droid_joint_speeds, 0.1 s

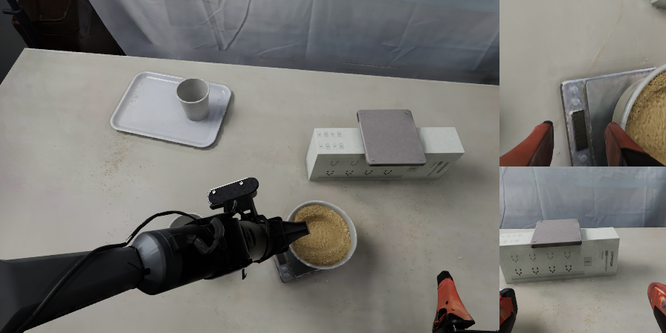R joints 2 0 -1 2 18 -1, 179 -286 199, 98 5 -20, 5 -100 0, 100. L joints -57 101 -55 15 25 -85, 249 -2 75, 36 -25 -90, 24 -91 35, 34. Camera 61 7 642, 50 6 -86, 12 -99 0

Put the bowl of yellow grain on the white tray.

[0.00, 0.00, 0.00, 0.00, 0.00, 0.00, 0.00, -0.07, -0.04, -0.16, -0.13, 0.15, 0.14, 0.66]
